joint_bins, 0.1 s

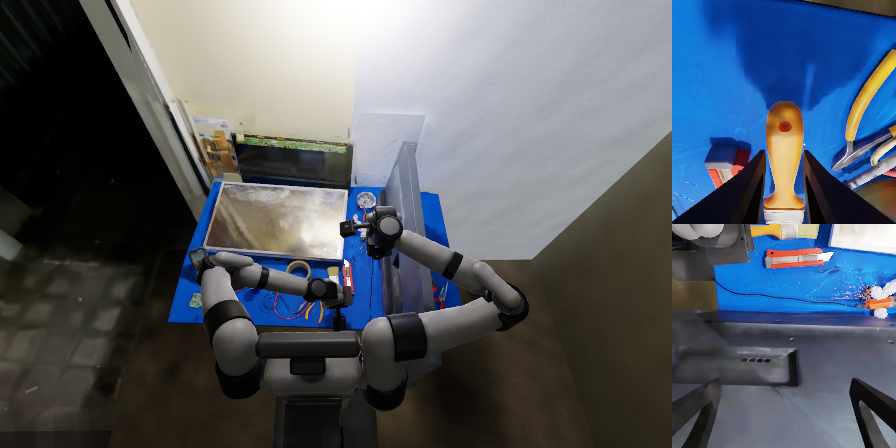R joints -66 72 -50 -141 -5 58 -92, 362 -164 332, 0 0 -100, 100 3 0, 89. L joints -62 21 -101 -109 -48 13 -65, 286 -48 45, 18 2 -98, -11 99 0, 25. Camera -139 -47 1247, 53 0 -85, 1 -100 0

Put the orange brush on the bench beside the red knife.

128 128 128 128 128 128 128 253 120 135 134 120 135 122 125 0
